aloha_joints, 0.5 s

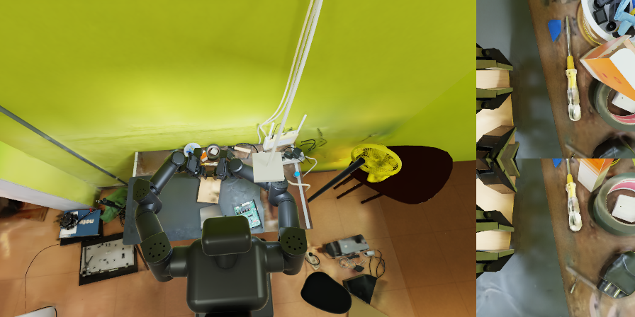R joints -64 -9 86 -62 -146 26 -65, 453 59 46, 3 16 -99, -14 -98 -16, 28. L joints -64 31 -74 -60 123 67 45, 467 160 46, -2 -16 -99, -14 -98 16, 27. Camera 13 -34 1352, 40 -2 -92, -5 -100 1
[-1.116, 0.546, -1.293, -1.042, 2.154, 1.164, 0.783, 0.25, -1.114, -0.157, 1.494, -1.074, -2.549, 0.449, -1.126, 0.26]

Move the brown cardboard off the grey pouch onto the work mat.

[-1.150, 0.451, -1.323, -0.930, 2.060, 1.188, 0.670, 0.23, -1.105, -0.183, 1.487, -1.064, -2.550, 0.441, -1.101, 0.22]
